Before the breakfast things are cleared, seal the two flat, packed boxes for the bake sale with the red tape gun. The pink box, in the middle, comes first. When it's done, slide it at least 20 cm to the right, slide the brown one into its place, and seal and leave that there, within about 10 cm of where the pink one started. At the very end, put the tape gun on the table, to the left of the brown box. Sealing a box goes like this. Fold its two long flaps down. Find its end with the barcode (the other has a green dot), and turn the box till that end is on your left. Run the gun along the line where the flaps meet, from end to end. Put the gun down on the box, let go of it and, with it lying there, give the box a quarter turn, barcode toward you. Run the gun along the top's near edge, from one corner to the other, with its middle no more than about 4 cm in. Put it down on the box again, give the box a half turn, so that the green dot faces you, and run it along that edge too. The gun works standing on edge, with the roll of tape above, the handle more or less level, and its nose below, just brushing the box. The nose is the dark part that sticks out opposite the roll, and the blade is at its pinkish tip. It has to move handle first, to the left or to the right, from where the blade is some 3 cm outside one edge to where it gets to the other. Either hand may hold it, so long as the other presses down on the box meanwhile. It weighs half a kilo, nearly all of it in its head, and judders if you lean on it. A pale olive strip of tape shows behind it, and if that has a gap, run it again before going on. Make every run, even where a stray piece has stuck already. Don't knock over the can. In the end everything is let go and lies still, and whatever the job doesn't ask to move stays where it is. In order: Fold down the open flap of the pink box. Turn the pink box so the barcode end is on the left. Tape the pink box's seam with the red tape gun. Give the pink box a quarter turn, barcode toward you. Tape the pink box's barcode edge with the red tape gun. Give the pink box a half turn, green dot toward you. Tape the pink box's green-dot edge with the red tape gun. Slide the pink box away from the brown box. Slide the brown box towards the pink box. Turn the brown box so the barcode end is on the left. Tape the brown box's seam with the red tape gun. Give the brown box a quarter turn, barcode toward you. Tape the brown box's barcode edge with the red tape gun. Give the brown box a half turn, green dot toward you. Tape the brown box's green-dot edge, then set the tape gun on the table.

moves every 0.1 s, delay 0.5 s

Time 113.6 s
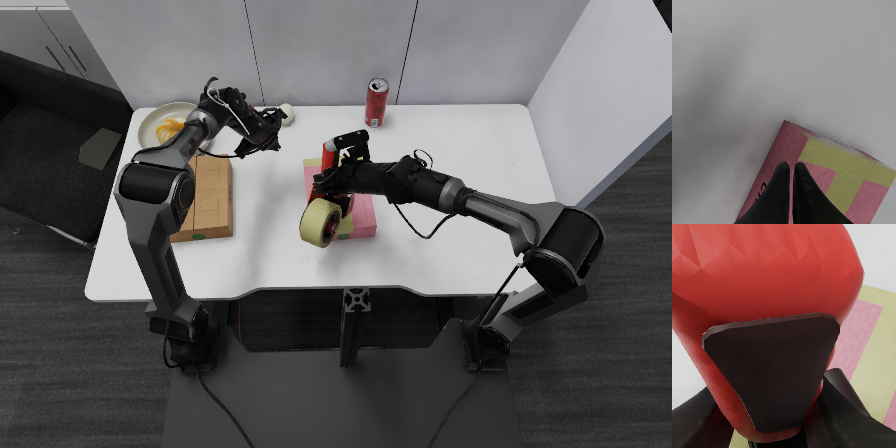C563 R492677371438564545576535554031 L463699408533591525575459552000

R499491506491518529490
R501492507490519529490
R502492507489519529490
R502495508489519528490
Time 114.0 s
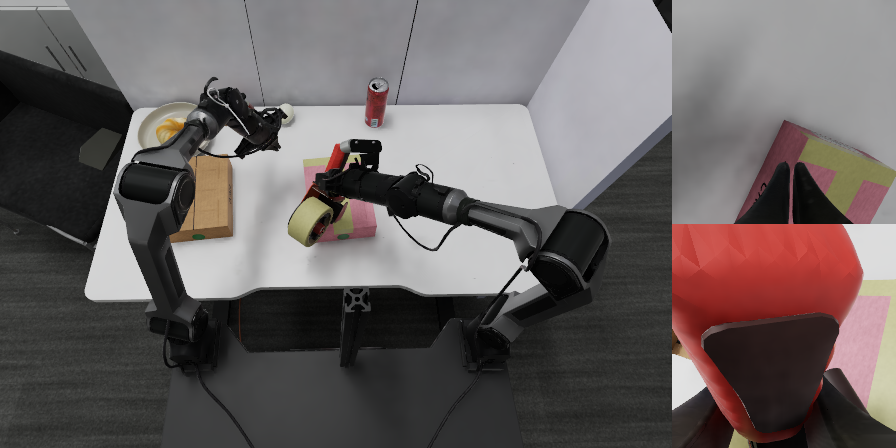C563 R493678371434555551575554538031 L463699408533591525575459552000

R503497508488519527490
R504500509487519526490
R505503509487519525490
R506505509487520525490 L509504496498501499500
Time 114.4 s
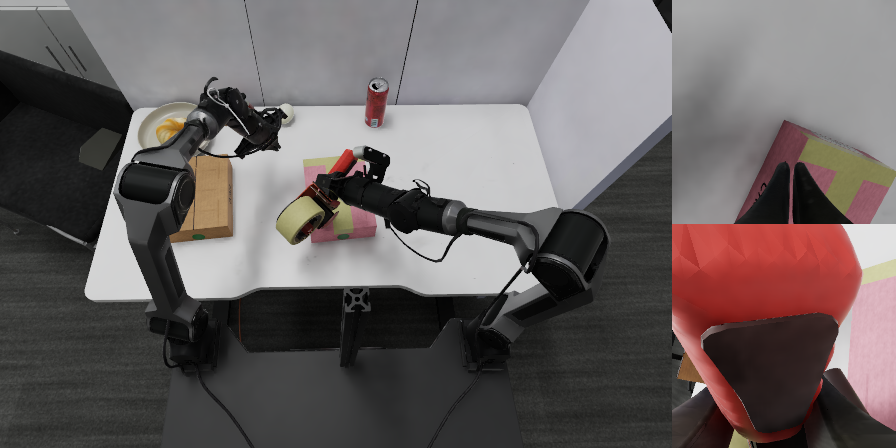C563 R493679370432546557566572521031 L463699408533591525575459552000

R507506509487520525490 L518509491497502499500
R509506509487520523490 L529514486496503499500
R510506509488520522490 L537519482495504499500
R508503509491517518490 L531520483494503499500
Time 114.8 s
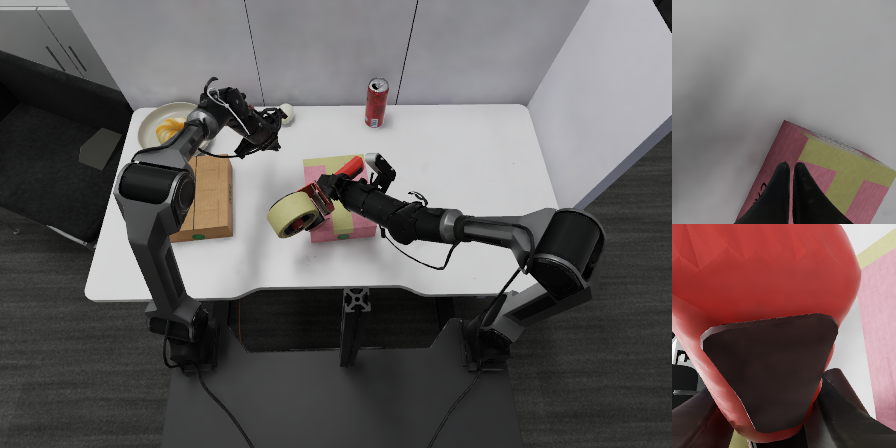C563 R493681370432540562552585502031 L463699408533591525575459552000

R509504509493516518490 L530524482493503499500
R510506509493517517490 L532525481493503499500
R511506508493517517490 L533524480493502499500
R509510508495514514490 L536524479493502499500
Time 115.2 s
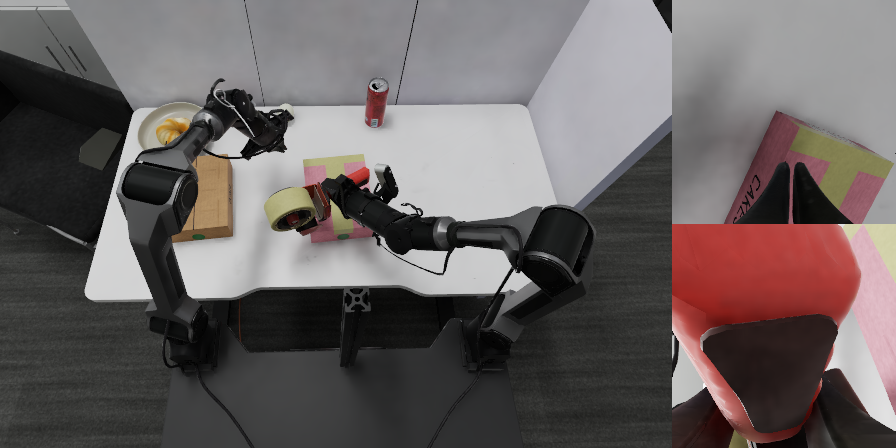C563 R495686370436539567535591481031 L469699406534591524575458551000

R508512508497512512490 L534524479494502499500
R507512508499510510490 L531523481494502499500
R505506508501508509490 L521518486495502500500
R504498507502506508490 L513520489496501500500
